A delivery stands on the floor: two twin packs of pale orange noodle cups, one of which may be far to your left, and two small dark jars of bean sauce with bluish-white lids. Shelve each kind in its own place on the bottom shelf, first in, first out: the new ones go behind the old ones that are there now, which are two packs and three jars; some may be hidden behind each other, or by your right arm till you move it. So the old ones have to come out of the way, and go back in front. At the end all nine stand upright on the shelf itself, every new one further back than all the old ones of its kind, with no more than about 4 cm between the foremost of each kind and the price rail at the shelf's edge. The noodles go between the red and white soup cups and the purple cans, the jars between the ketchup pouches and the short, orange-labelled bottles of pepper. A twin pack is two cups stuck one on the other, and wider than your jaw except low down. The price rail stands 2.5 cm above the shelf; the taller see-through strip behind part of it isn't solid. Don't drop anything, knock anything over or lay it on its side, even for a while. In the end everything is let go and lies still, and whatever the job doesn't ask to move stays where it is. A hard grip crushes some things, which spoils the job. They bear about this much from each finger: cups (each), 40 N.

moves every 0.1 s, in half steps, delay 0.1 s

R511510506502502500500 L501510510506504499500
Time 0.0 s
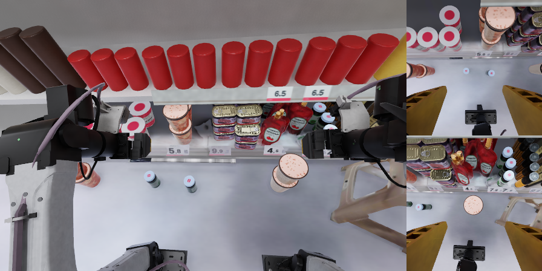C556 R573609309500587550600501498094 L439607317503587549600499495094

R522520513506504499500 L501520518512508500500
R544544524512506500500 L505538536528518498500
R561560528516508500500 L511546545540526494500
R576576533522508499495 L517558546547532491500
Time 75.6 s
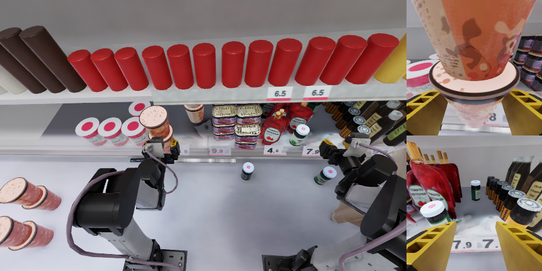C556 R613654341509517598600501491063 L447653353501505600600500499080

L498510559
L500506567
L498506573
L497512579
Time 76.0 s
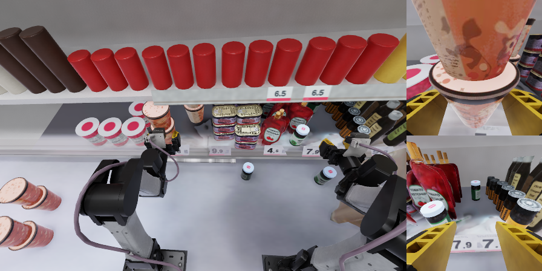C556 R613654341509517598600501491063 L447653364501505600600500499080

L498516583
L498520585
L497522587
L496522585
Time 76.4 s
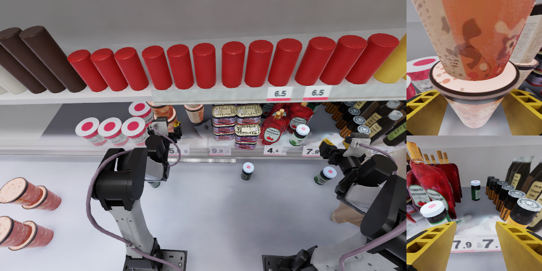C556 R613654341509517598600501491063 L448655379501506600600500499080

L496524585
L495530576
L495534565
L495534547
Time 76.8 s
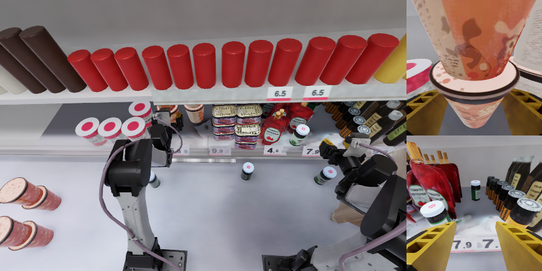C556 R613654341509517598600501491063 L448658393501505600600500499080

L495532537
L493520521
L494512511
L494508503498500498514
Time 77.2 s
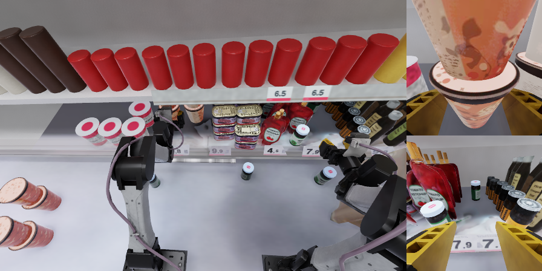C556 R613654341509517598600501491063 L448662398501505600600500499080

L494508503498500498514
L494502489496500501509
L494498473
L496482442
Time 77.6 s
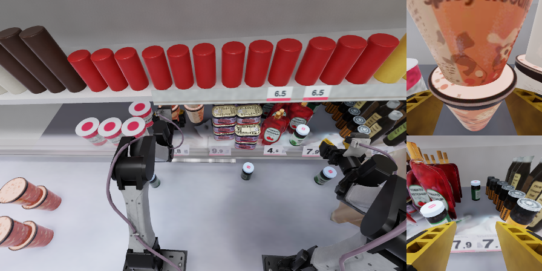C556 R613654341509517598600501491063 L448661399501505600600500499093

L496462416
L495446398
L496450387
L495478371
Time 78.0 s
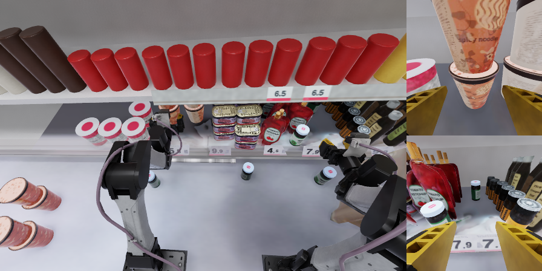C556 R613654341509517598600501491063 L448655387501505600600500499093

L496500361
L495510357494500499500
L495510357
L496510373494500499500
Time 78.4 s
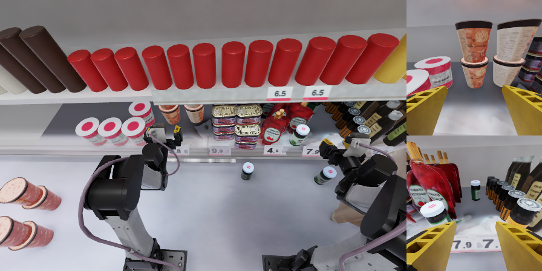C556 R613654341509517598600501491063 L447652365501504600600500499093

L496510389494500499500
L496510416
L496512434494500499500
L496512458
